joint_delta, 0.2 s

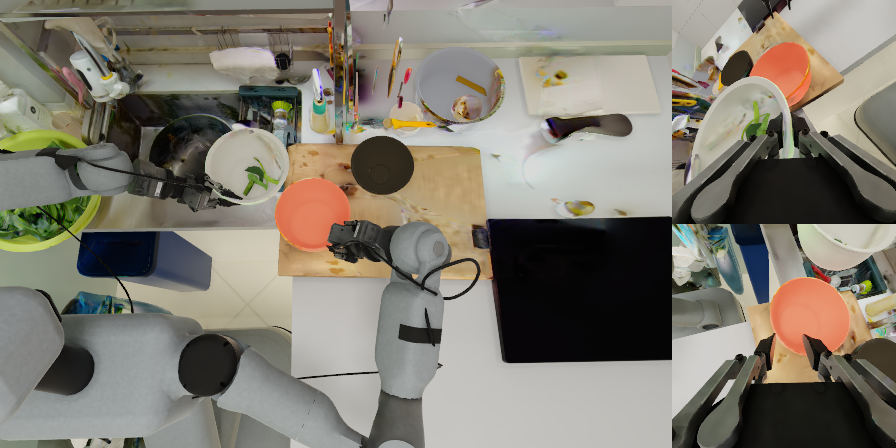R joints -154 28 133 107 38 -8 -87, 272 -423 192, 29 49 -82, 94 -30 15, 41. L joints 133 64 -106 -108 -59 20 29, 374 -191 189, 3 -71 -71, -84 36 -40, 10. Camera 39 -426 1109, 28 -1 -96, -2 -100 0

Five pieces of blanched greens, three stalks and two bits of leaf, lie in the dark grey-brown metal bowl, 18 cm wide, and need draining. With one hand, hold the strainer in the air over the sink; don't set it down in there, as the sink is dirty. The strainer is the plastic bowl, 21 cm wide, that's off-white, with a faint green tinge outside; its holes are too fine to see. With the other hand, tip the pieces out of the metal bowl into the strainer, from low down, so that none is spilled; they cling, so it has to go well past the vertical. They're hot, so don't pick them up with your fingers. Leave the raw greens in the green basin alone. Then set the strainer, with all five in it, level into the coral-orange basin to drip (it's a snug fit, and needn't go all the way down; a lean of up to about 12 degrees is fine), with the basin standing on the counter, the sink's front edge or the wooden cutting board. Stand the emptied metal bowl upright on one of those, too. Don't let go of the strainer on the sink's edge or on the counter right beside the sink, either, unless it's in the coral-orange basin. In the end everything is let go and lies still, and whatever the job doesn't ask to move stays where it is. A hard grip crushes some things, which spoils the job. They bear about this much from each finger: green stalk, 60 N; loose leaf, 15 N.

R489508520465499479499501 L493544493520493486512490
